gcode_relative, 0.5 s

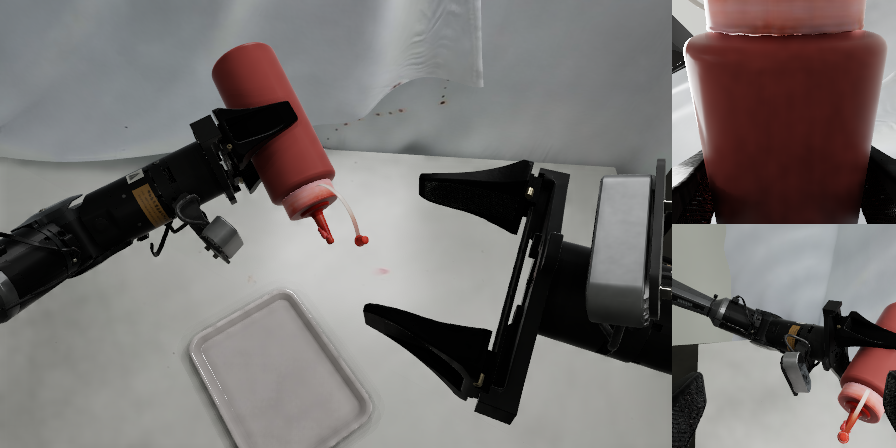R 197 -65 484, 29 95 -10, 96 -29 8, 98. L 378 61 405, 58 -80 14, 40 14 -90, 67. Camera 14 -36 743, 60 7 -80, 12 -99 0

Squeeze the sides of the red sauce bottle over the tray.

T1 G91 G1 X0.0 Y0.0 Z0.0 A0.0 B0.0 C0.0 S99.8
T2 G91 G1 X70.7 Y-30.7 Z-46.4 A-32.8 B35.0 C-10.6 S26.4
